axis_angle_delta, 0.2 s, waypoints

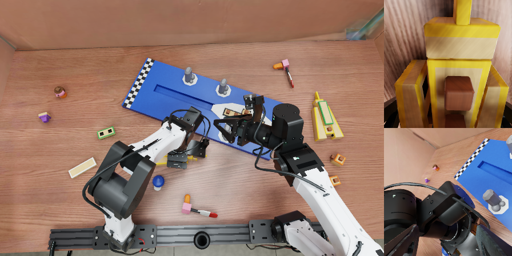R 297 -63 256, 50 79 -37, 43 -59 -68, 57. L 275 76 19, 1 8 -100, -99 11 -1, 88. Camera 32 32 909, 36 -1 -93, -4 -100 0

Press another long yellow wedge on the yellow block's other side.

right position: 0.0 0.0 0.0; rotation: 0.31 -0.91 -0.29 0.1; gripper: 5.7
left position: 0.0 0.0 0.0; rotation: 0.65 -0.49 0.58 0.1; gripper: 8.5
